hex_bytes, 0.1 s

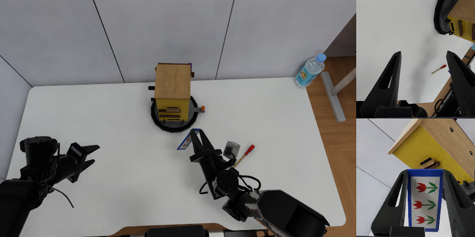R 56 690 271, -34 -6 94, 63 73 27, 41. L -261 703 207, 41 73 54, 45 -68 58, 54. Camera 879, -1 91 42, 100 1 0

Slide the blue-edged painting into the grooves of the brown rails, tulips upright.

80B85B82577E86F8A4FFF8177EB7F77F183080370D
